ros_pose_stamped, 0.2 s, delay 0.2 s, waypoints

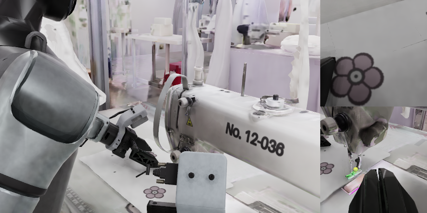R 185 -148 107, 72 70 -6, 70 -72 -1, 0. L 296 156 12, 78 -28 -56, -34 -94 1, 82. Camera -81 -429 345, 54 79 -29, 83 -56 0
right_pose: {position: {x: 0.1846, y: -0.1480, z: 0.1071}, orientation: {x: -0.676, y: -0.270, z: -0.634, w: 0.261}}
right_gripper: {position: 0.0000}
left_pose: {position: {x: 0.2956, y: 0.1561, z: 0.0116}, orientation: {x: 0.870, y: -0.150, z: 0.461, w: 0.084}}
left_gripper: {position: 0.0818}

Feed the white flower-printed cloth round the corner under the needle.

right_pose: {position: {x: 0.1841, y: -0.1483, z: 0.1076}, orientation: {x: -0.675, y: -0.272, z: -0.634, w: 0.260}}
left_pose: {position: {x: 0.3090, y: 0.1614, z: 0.0011}, orientation: {x: 0.884, y: -0.146, z: 0.437, w: 0.082}}
